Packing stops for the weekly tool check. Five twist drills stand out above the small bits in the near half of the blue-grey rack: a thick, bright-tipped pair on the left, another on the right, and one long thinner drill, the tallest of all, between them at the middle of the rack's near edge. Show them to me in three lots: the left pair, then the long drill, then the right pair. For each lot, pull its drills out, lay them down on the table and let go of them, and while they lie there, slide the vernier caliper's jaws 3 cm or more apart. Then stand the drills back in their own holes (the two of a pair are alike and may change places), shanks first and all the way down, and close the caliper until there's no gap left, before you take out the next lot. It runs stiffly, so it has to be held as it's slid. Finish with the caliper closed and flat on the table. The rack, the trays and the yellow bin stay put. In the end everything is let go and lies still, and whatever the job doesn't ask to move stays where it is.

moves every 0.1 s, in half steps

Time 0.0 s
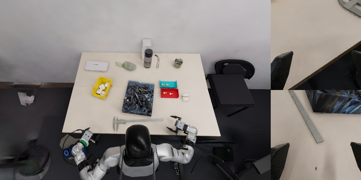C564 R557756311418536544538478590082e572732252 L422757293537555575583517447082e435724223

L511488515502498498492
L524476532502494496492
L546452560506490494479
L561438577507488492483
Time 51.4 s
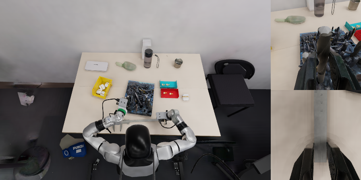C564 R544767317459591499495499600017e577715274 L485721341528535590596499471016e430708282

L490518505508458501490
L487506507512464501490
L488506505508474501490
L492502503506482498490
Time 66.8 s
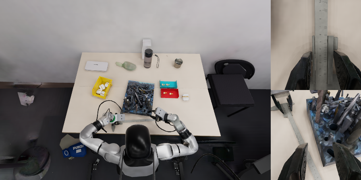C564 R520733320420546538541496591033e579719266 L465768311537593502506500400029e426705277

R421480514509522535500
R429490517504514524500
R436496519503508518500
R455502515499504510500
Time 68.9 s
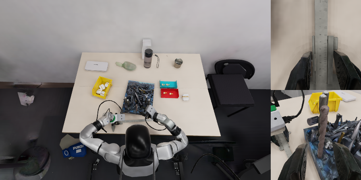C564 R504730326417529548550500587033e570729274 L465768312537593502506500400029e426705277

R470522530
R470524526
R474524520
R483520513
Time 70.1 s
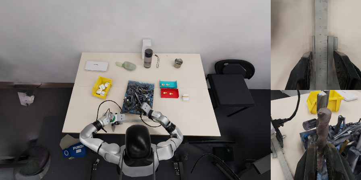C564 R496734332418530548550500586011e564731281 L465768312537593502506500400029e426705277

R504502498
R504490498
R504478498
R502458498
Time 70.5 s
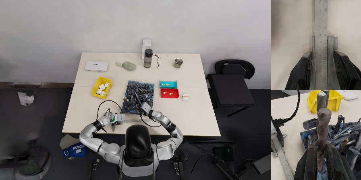C564 R497733332418531548550500587011e564730281 L465768312537593502506500400029e426705277

R500438500
R500434500
R502440498
R513454491
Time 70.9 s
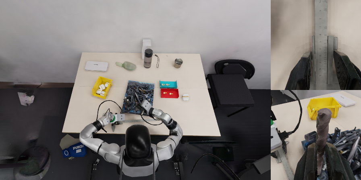C564 R497724332418531548550500586011e564727286 L465768312537593502506500400029e426705277

R521464486
R543478467495500492490
R558486452489498481490
R582504450479496464490
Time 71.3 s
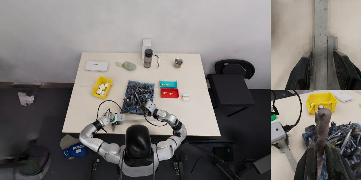C564 R506720327422540548551498586011e569720284 L465768312537593502506500400029e426705277

R596514455473494454490
R608524472468494449490
R611530486466496447490e537400465
R618538505468500444490e522402470
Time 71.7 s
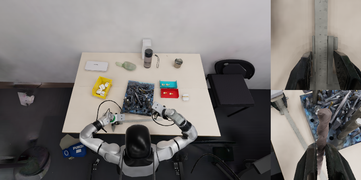C564 R525724322439571535547497588011e577704280 L465768312537593502506500400029e426705277

R618546509468500444490
R612558510466498445490
R616566510466500441490
R612576508466502437490
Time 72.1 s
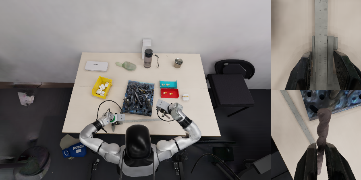C564 R542732323466592518543498590011e576695280 L465768312537593502506500400029e426705277

R610582506467502435490
R600588505467500435490
R598590505469502436490
R592590505471502436490
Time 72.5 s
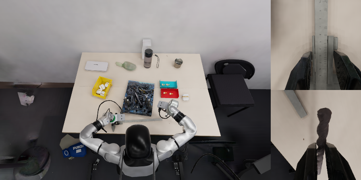C564 R557748324501600498540501592011e572697287 L465768312537593502506500400029e426705277

R588588504473500436490
R568570507481500453490
R552556506490502469490e474518524
R532540504499506484490e487512513
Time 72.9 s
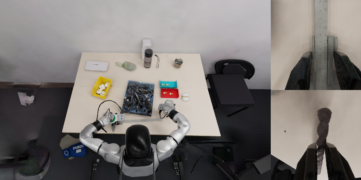C564 R566760325526596488537501593011e567702293 L465768312537593502506500400029e426705277

R514536499500506494490
R508528501
R508522503
R504512506
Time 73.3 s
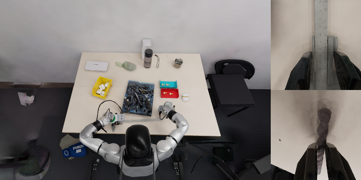C564 R567766324529595487538501592011e566705294 L465768312537593502506500400029e426705277

R504508504
R504502502
R504500502
R502498502
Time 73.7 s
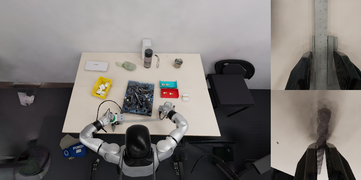C564 R567767324529595487539501592011e565706294 L465768312537593502506500400029e426705277

R504498502
R504498502
R504498502
R502498502
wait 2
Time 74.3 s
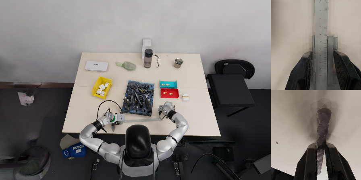C564 R568767324528595487539501592011e565706294 L465768312537593502506500400029e426705277

hold
R502498502500500500514
R500500502500500500509
R500500500500500500506
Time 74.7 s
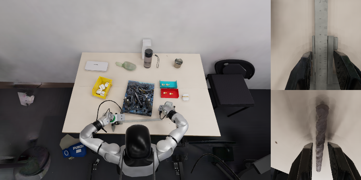C564 R568767325528595487540500592020e565706294 L465768312537593502506500400029e426705277

hold
hold
hold
R500486500500500500506
R500472500500500500506
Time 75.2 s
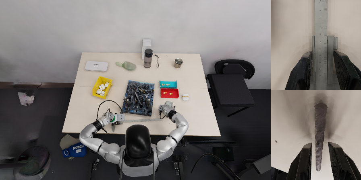C564 R568766325528595488541500591023e566705294 L465768312537593502506500400029e426705277

R488460495499494510512
R479456490501488516509
R453468485505476536505
R429482481508466551500
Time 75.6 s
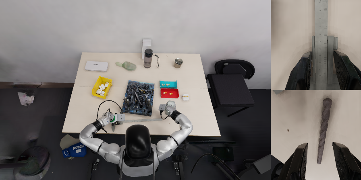C564 R565759323517598491534503594033e570700290 L465768312537593502506500400029e426705277

R417494480510460561500
R411498481511458563500
R415504484512462561500
R421506486512466557500
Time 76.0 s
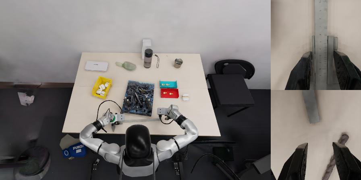C564 R553760319484599496512506599034e576699282 L465768312537593502506500400029e426705277

R433506489511470547500
R445504490509476539500
R462502493508484529500
R476502496505490520500
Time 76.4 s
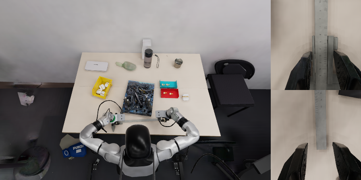C564 R544761317464593497497502600034e577700279 L465768312537593502506500400029e426705277

R488500499503496512500
R492500499502498506500
R496500498
hold
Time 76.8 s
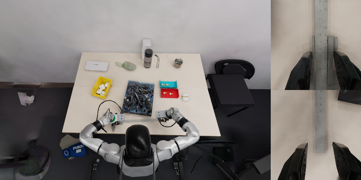C564 R543761317461592497495501600034e577701279 L465768312537593502506500400029e426705277

hold
hold
hold
hold
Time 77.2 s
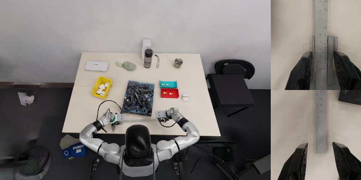C564 R543761317461592497495501600034e577701279 L465768312537593502506500400029e426705277

R496506502
R494514502
R494524502
R500532502
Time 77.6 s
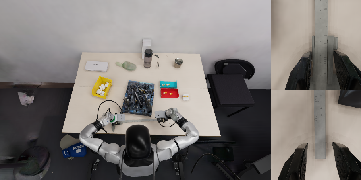C564 R541763317459591497496501600034e577702280 L465768312537593502506500400029e426705277

R502532500
R504528500
R504520500
R504516498
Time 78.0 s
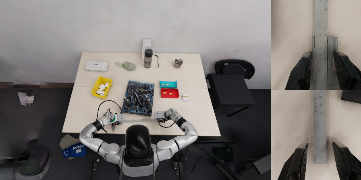C564 R541767317459591497496501600034e577704281 L465768312537593502506500400029e426705277

R502510498500498498466
R502510498498498498466
R504508494496498498480
R504508494496498498484
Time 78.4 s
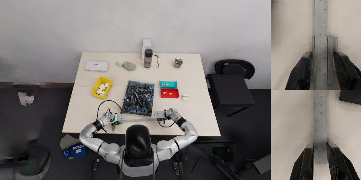C564 R541767318458591498495500600017e576704281 L465768312537593503506501400029e426705277

R502508494498498496484
R504508494498498496484
R502504494
R504500494
R504500494 L504498498
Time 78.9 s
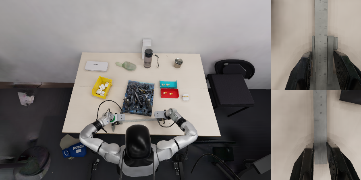C564 R541767318459591498495500600017e576704281 L465768312537593502506500400029e426705277

R504500496 L508496499
R504500498 L522496502
R504500498 L532498504
L538498505
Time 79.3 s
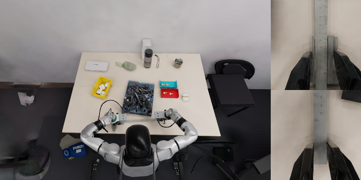C564 R542767317460591497495501600017e576704281 L468768312536593502506500400029e427706279

L526496504
L522496504
L520496503
L522496506
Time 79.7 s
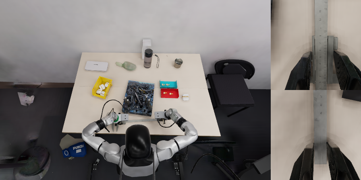C564 R542767317460592497495501600017e577704281 L471768312536593502506500400029e428706281

L522496506
L522496506
L522496506
L516496505
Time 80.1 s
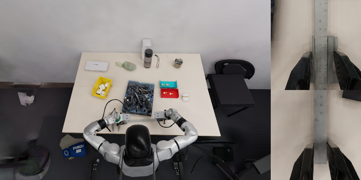C564 R542767317460592497495501600017e577704281 L475768312536593501506499400029e430707282

L510496505
L506496504
L506496504
L506496504
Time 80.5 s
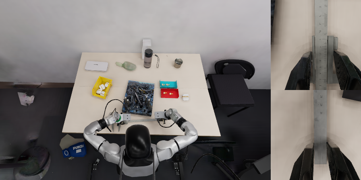C564 R542767317460592497495501600017e577704281 L475768312536593502506499400029e430707283

L504496504
L502496502
hold
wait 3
R500500500500502500514
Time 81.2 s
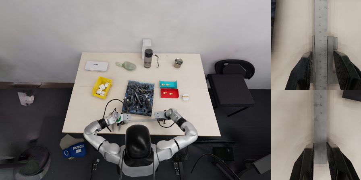C564 R542767317460592497495501600017e577704281 L476767312536593502506499400029e430707283

R500500500500502500509
R500500500500500500506
L496504500
L496504500
L496504500
R500486502500500502504 L496504500
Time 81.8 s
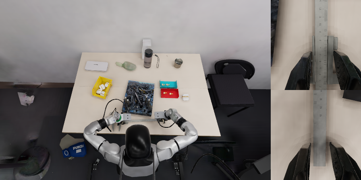C564 R542767317460592497495501600025e577704281 L476767312537593502505500400029e430707283

R500472500 L496504500
R510456505499506492508 L498504498
R513446509497512486506 L498502498
R535460515492524467500 L498502498
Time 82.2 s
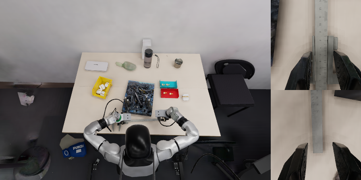C564 R544760318467594498499502600034e576700281 L476767313537593502505500400029e430707283

R555474516489534453500 L498502498
R571490519488538443500
R577500518486540439500
R575506518488540441500
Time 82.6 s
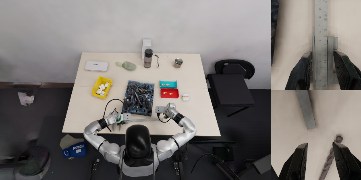C564 R552758321492600495517506598034e573699286 L476767313537593502505500400029e430707283

R575508520490538443500
R565508515493532453500
R557508514495526462500
R543504511498520472500
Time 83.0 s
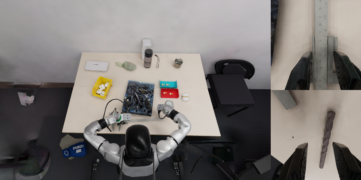C564 R562760324518598488536505593034e568701293 L476767313537593502506500400029e430707283

R531500512500514478500
R519496509501508488500
R510494507502504494500
R506494506
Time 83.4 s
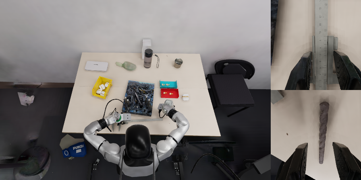C564 R565761324525596485542503591034e566702295 L476767312537593502506500400029e430707283

R504494506
R504494506
R504494506
R502496504
R502498502
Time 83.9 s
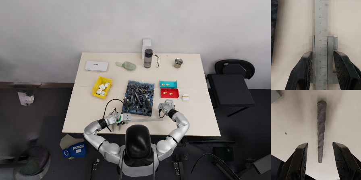C564 R566760325526596486542502591034e566702294 L476767312537593502506500400029e430707283

hold
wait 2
R504506498
R512512497
R512526497
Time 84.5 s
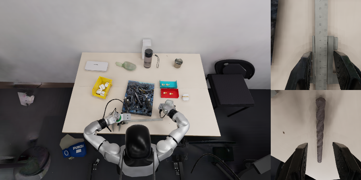C564 R567761325527595487542501591034e566702294 L476767312537593502506500400029e430707283

R508536497
R504536496
R498532498
R496522498
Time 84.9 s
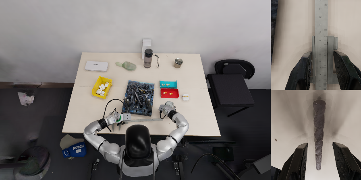C564 R568766325528595487541500591034e566705294 L476767312537593502506500400029e430707283

R496518498
R498512496498502502466
R496508496498502502466
R496508494496502502480
